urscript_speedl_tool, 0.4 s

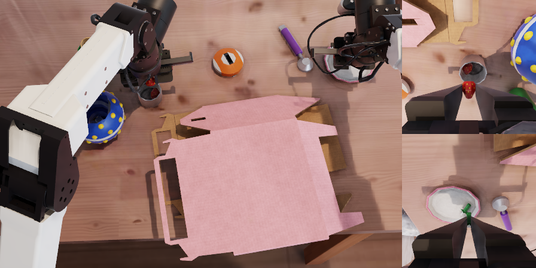R 289 821 508, -1 92 39, -100 -2 0, 6. L -97 809 454, 0 98 20, -99 3 -15, 18. Camera 885, 0 92 39, 100 0 0

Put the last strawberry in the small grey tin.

speedl(in_tool([-0.023, -0.098, 0.058, 0.11, 0.12, 0.20]), a=5) # right
rq_move(255) # right
speedl(in_tool([0.014, 0.016, 0.057, -0.11, 0.02, 0.00]), a=5) # left
rq_move(222) # left
